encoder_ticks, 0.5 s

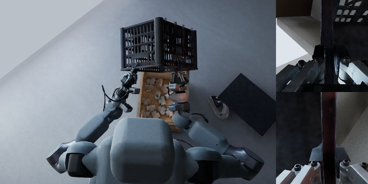R joints -59 39 -17 118 -10 -5 53, 495 -161 582, 90 15 42, -16 -77 61, 14. L joints 63 -58 7 -107 50 -6 -43, 460 37 606, 65 -40 64, 31 -63 -72, 11. Camera -13 6 1585, 32 2 -95, 5 -100 -1
1378,2494,1855,3387,1931,1991,2654,14,2762,1383,2131,831,2617,1982,1553,11

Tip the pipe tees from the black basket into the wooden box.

1476,2495,1936,3433,2131,1853,2459,0,2691,1364,2079,744,2479,2104,1817,0
